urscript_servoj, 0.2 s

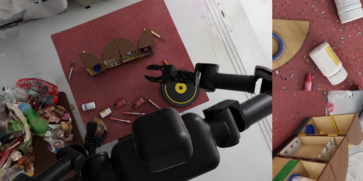R joints -11 -74 55 -127 -45 4 -1, 348 -112 200, 52 71 -47, 81 -59 0, 39. L joints 23 92 -43 -138 70 16 35, 158 273 69, 31 -16 -94, -46 -89 0, 64. Camera 138 42 1349, 12 -5 -99, -38 -92 0
servoj([-0.1868, -1.2901, 0.9537, -2.2248, -0.7891, 0.0753, -0.0186]) # right
rq_move(150) # right
servoj([0.4008, 1.6036, -0.7525, -2.4069, 1.2291, 0.2800, 0.6177]) # left
rq_move(83) # left

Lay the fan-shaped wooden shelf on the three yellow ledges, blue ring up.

servoj([0.3769, 1.4748, -0.7270, -2.3210, 1.1855, 0.3764, 0.5803]) # left
rq_move(82) # left
